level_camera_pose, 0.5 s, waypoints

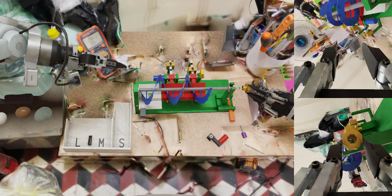R 323 717 380, -78 16 60, 0 97 -26, 28. L -81 613 402, 87 49 12, -47 72 50, 35. Camera 844, -1 90 44, 100 1 0
R581679345422516560500597474028 L480653350587549512453572550035

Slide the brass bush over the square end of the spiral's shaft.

R579679345422516560500597474000 L480653350587548512453573550036
